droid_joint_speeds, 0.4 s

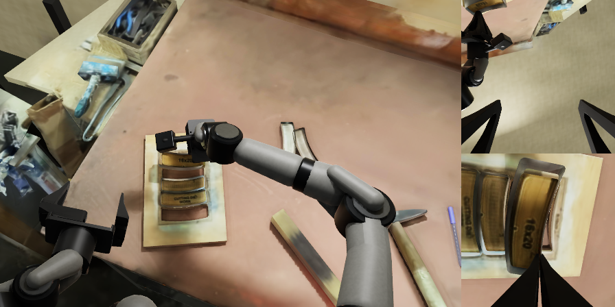R joints -71 13 -65 -91 7 51 -60, 482 100 79, 10 26 -96, 97 17 15, 1. L joints 30 69 125 -142 -6 -80 -55, 278 251 326, 93 -2 -36, 12 96 26, 89. Camera 29 18 999, 44 0 -90, 1 -100 1

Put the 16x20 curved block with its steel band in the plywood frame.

[0.00, -0.06, -0.02, 0.05, -0.04, -0.09, -0.02, 1.00, 0.00, 0.00, 0.00, 0.00, 0.00, 0.00, 0.00, 0.01]
